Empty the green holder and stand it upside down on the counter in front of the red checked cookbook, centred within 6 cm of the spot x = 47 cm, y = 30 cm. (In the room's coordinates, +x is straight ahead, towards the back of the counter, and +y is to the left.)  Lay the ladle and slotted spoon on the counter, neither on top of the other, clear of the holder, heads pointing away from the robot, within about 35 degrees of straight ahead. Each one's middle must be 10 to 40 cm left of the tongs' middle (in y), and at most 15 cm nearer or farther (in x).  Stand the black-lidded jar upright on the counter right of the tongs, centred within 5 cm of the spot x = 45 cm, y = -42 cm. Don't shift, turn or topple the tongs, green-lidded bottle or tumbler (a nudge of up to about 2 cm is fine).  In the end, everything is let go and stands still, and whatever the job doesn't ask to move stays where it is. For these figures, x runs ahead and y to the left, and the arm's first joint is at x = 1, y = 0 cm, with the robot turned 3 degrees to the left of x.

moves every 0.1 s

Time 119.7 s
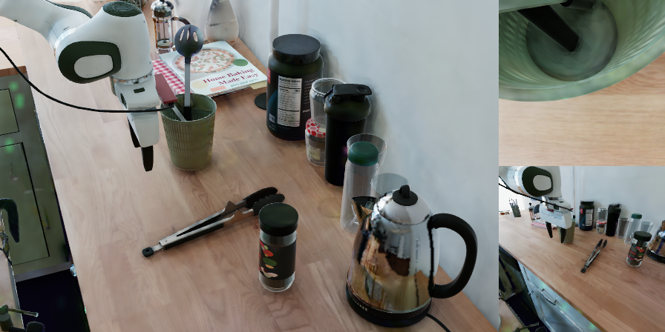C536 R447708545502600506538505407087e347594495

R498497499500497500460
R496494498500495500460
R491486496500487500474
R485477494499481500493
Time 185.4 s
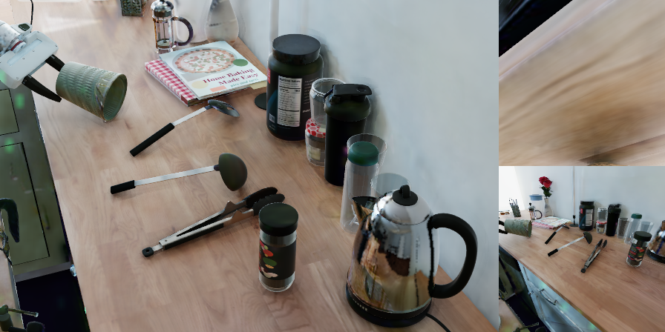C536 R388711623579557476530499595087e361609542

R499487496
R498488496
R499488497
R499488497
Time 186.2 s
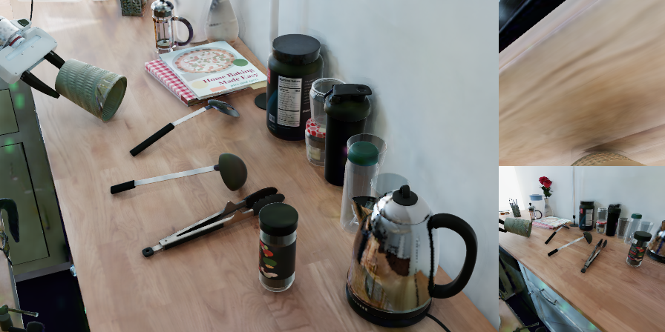C536 R388708622578557475531500595087e361608540

hold
hold
R501501502
R500501502
R500501502
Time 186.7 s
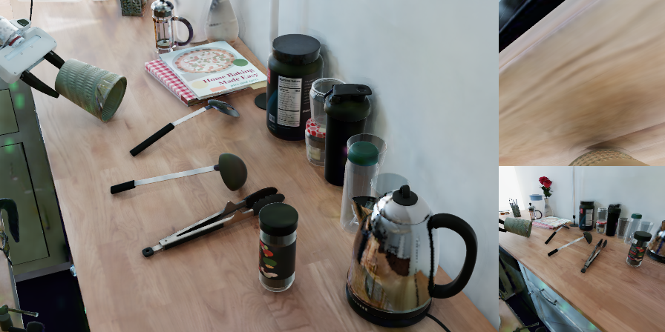C536 R388708622578557474531501595087e360608540

R500501502500500500460
R500501502500500500460
R500501502500500500460
R500501502
R500501502
R501499502501500502490
R503497501502500505490
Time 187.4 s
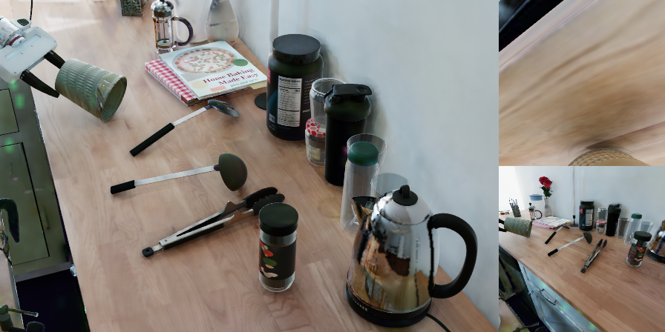C536 R388708622578557474531501595087e361608540

R505493500503500509490
R508489499505499513490
R510486497506499515490
R511485495507498516490
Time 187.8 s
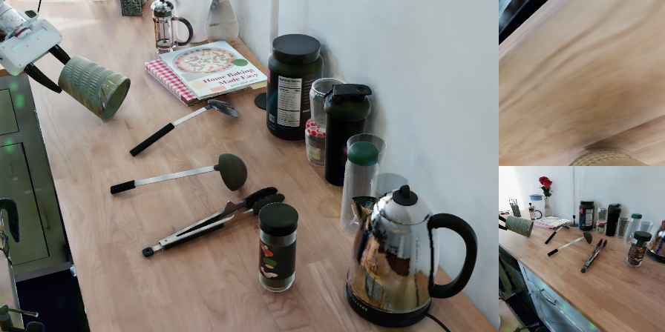C536 R390705623570566474533502594087e361605536

R511486493507498516490
R510486490508497515490
R510487489508497515490
R510488488508497514490
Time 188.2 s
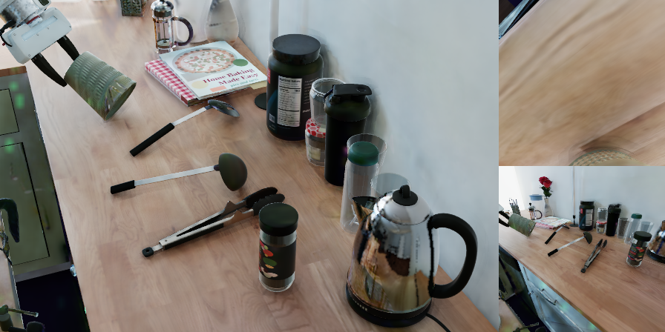C536 R394700623558578478533502594087e361601528

R511489488508498514490
R512490488507498514490
R514490488507498514490
R515491488508499514490
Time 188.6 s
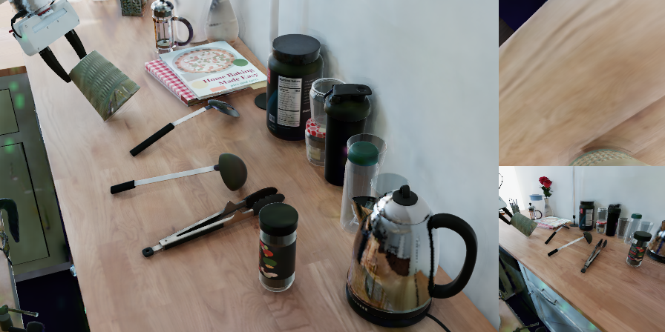C536 R397697621546587482532503595087e359598521

R516492488508499514490
R516493488508499514490
R516494488508499514490
R516494488508500513490
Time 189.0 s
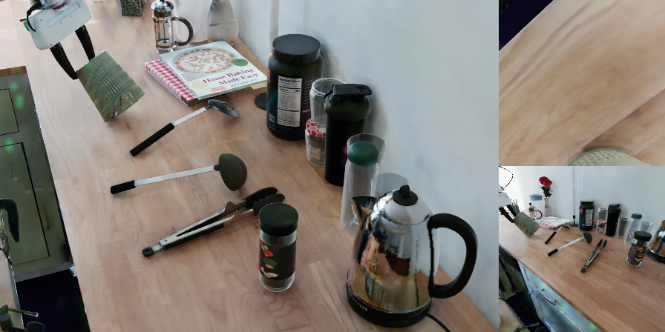C536 R402694619531594487531503595087e358597516

R516495489508500513490
R517496489508500513490
R517496489508500513490
R518497490508500513490
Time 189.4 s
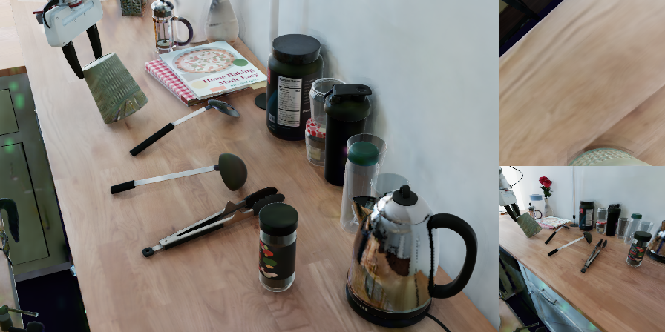C536 R406692617516598491531503595087e358596514

R518498490508500513490
R519498491508501513490
R519499492508501514490
R520499493508501514490
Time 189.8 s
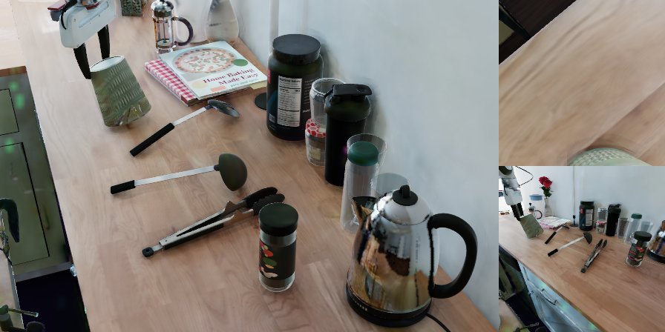C536 R411691615502600497530502595087e359596512

R520500493507501514490
R520500493507501514490
R520500494506501514490
R519501496505502514490
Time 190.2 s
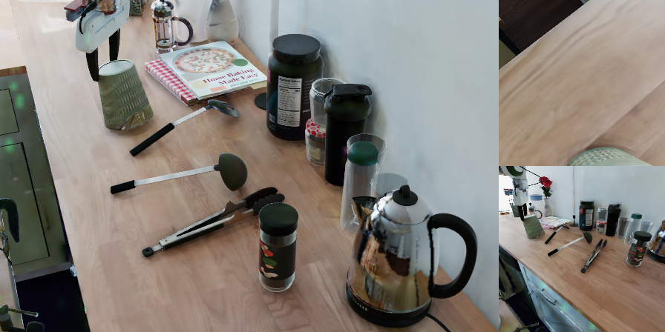C536 R416691612488599504530500596087e362596512

R516501498504502511490
R514501500503502509490
R512501500503501508490
R512500500503501509490
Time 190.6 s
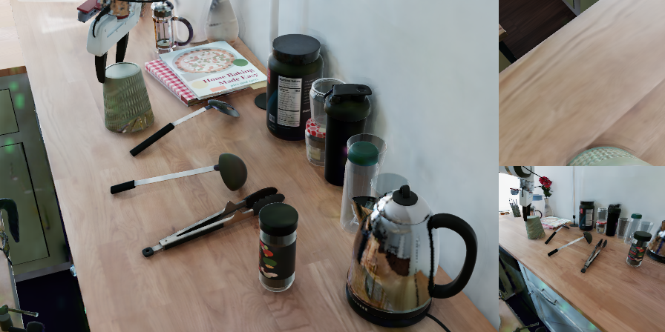C536 R419692611478597506530500596087e365597513

R512500500503502508490
R513501499503502508490
R513501499503502508490
R510502500503502506490
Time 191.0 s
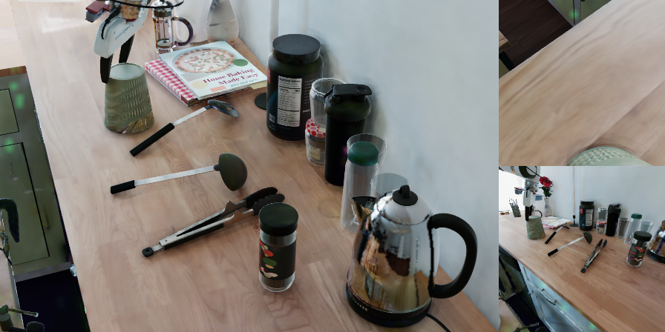C536 R421691611472595509529500596087e368598514

R508503500502502504490
R506504501501502503490
R505504500
R505504500
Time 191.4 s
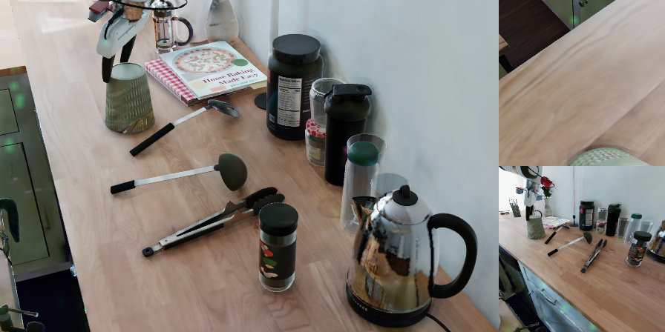C536 R422691611470595509529500596087e369598514

R505504500
R505504500
R505504499
R504504498
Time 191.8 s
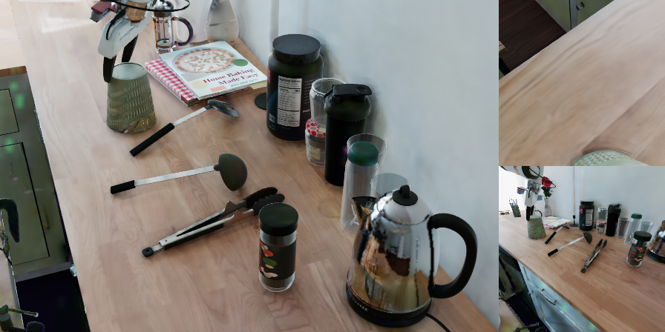C536 R423691612469594511531499595086e370599515

R502504498
R502503498
R501503498
R501503498
R501503498499500499514
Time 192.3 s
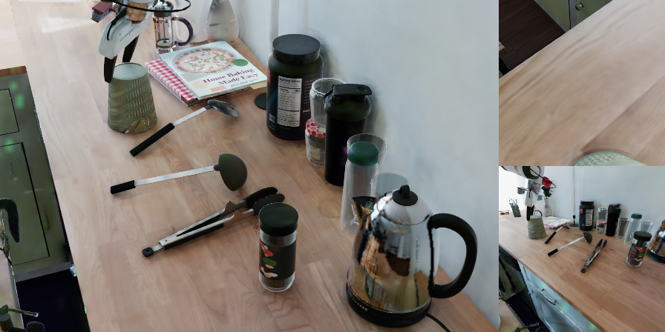C536 R423691612468594511531499595086e370599515

R501503498
R501503498
R501501498
hold
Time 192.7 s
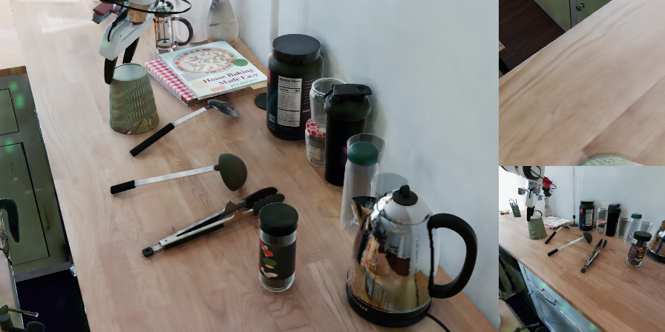C536 R423692611468594510531500595087e370599515

R492483501
R484467504
R490455493499502497500
R497448482498504496500
R508459469497506494500
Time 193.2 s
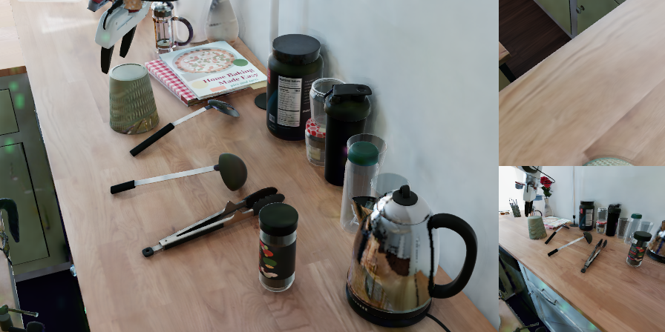C536 R423683610470595510532500595087e367598513

R516472460496507494500
R521485455496508494500
R514493463496507495500
R512497462496507495500
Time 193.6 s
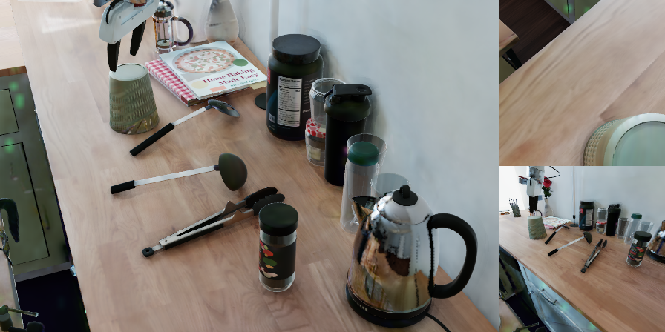C536 R431678599475596509538501593087e364596508

R512496461496507495500
R515495457496508494500
R511494464497507494500
R512494463497507494500
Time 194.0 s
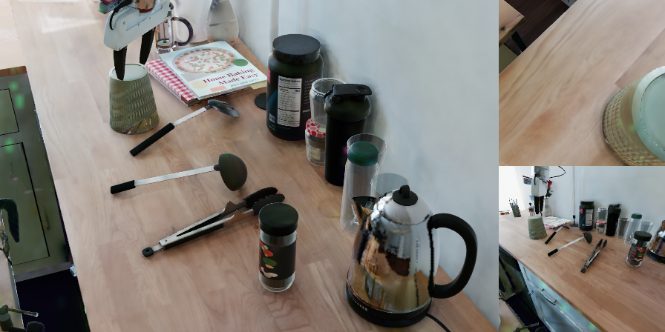C536 R437678588480598507543503590087e362595505

R513494463497508494500
R516495460497508493500
R513495467498507494500
R514496466498507493500
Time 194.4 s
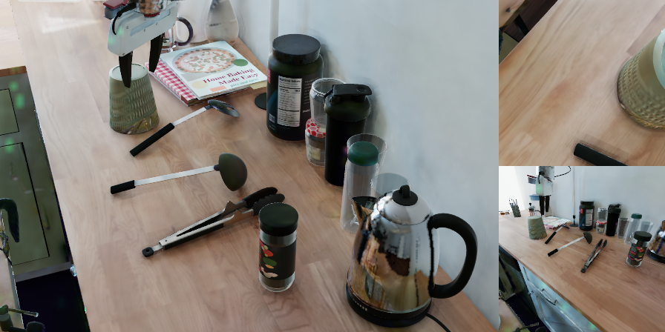C536 R443677578484599504548504588087e360595503

R515496465498507492500
R519496461498508492500
R514496469498507493500
R515496468498507492500
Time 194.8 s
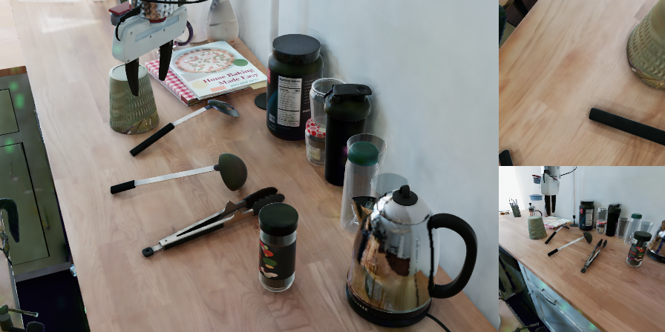C536 R450677567488599502553505584087e358595501

R517496467498507492500
R520496463498508491500
R515496470499507492500
R516496469499507492500
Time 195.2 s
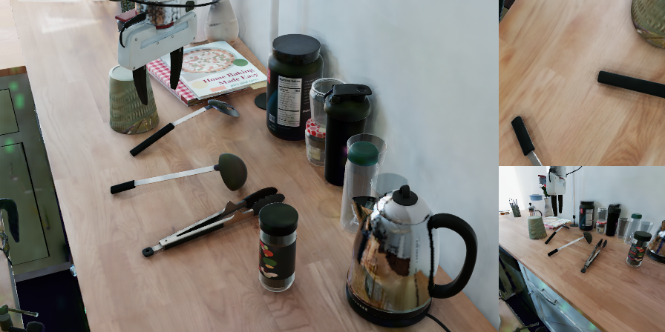C536 R457676557494600500558504581087e357594499

R517496468498507492500
R520496463498508492500
R515496470498507493500
R516496469498507493500
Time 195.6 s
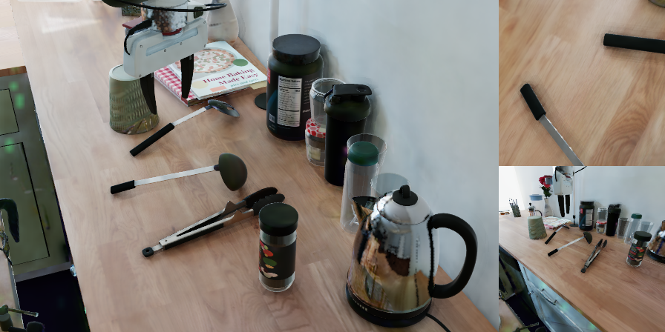C536 R463676546498600497563504577087e357594498

R518496469498507492500
R521495465497508492500
R516496471498507493500
R517496470498507493500
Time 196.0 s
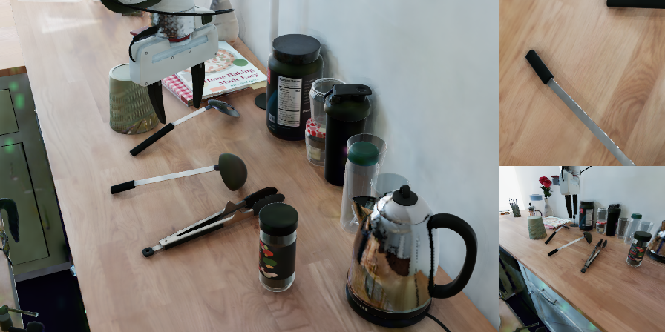C536 R470675535502600493568504573087e357594497

R519496470497507493500
R522496466496508493500
R519497473497507494500
R522497473497507494500
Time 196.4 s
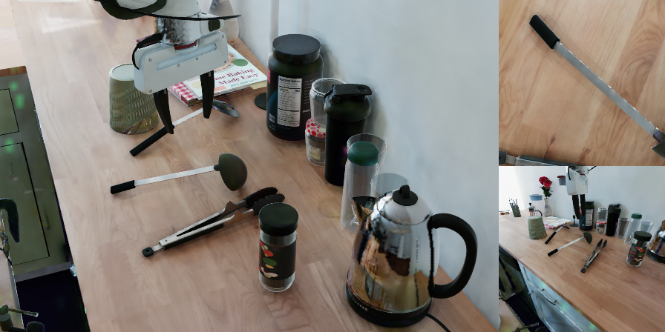C536 R475675525506599489572504569087e357594497

R525497472497507494500
R529496468496507494500
R526496474497506494500
R528495473496507494500
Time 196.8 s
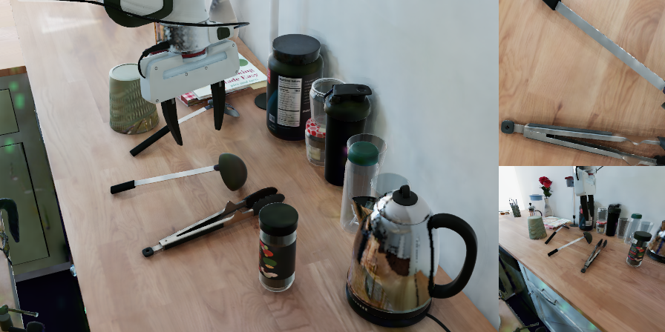C536 R481675514509598484576504565087e359595496

R529495472496507494500
R532494469495508494500
R528495475497507495500
R529495474497507495500
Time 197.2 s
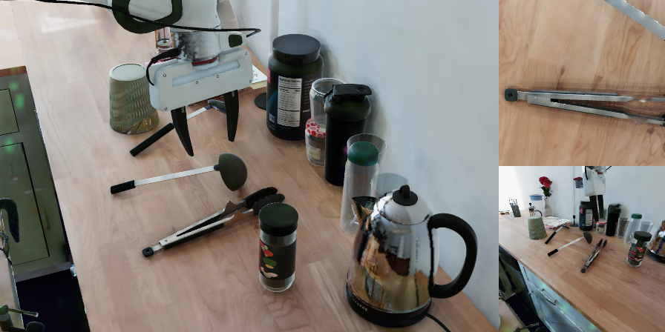C536 R487674504510597479580504560087e363595497

R531495472496507494500
R533494468495507494500
R529495475496506494500
R530495474496506494500
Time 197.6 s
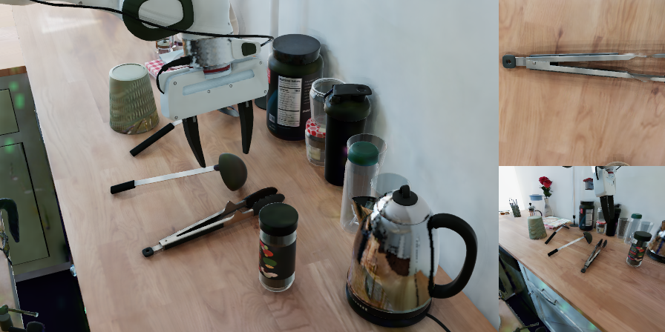C536 R494674494512596474583505555087e368596497

R531495472496507494500
R534494468495508494500
R530494474497506494500
R531495473496506494500
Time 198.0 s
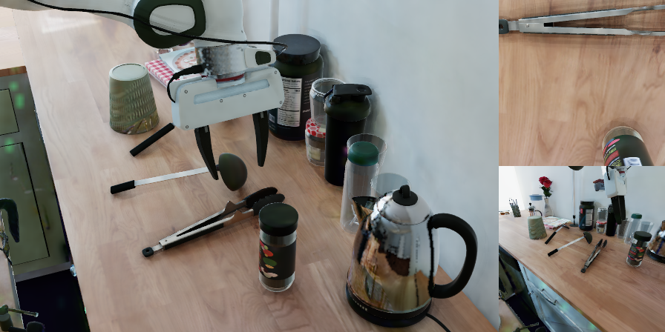C536 R500673484513594468587505550087e373597497

R532495472496507494500
R535494468495507493500
R531494474496506494500
R530495475496506494500
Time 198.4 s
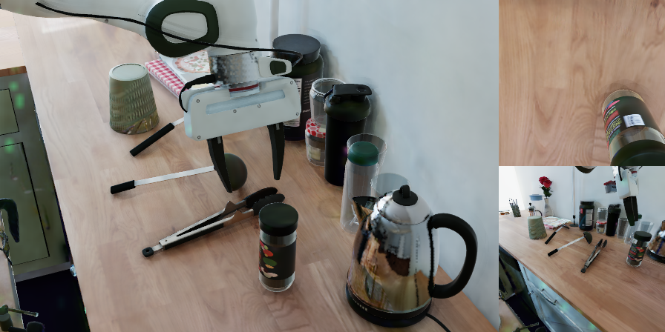C536 R506673473514592463589504545087e378599496

R529494478497506494500
R528494480497505494500
R526494482497505494500
R523495485498504495500
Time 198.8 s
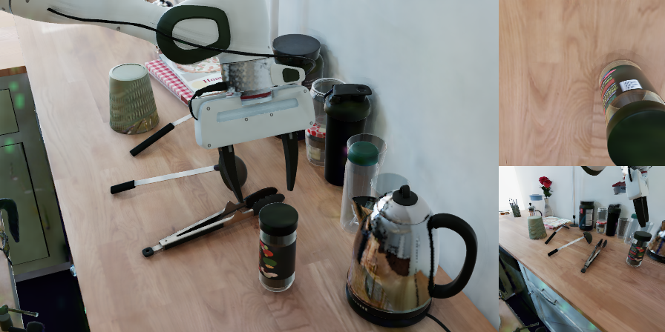C536 R511672466514590460591504540087e383601496

R521495490498503495500
R519495493498503495500
R517494494498502495500
R516494495499502495500
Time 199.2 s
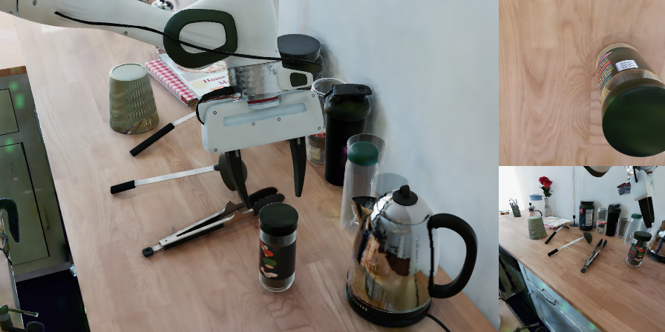C536 R514672462514589457592503538087e385602496

R515494495499502496500
R515495495499502496500
R514495496499502496500
R512496499500502496500
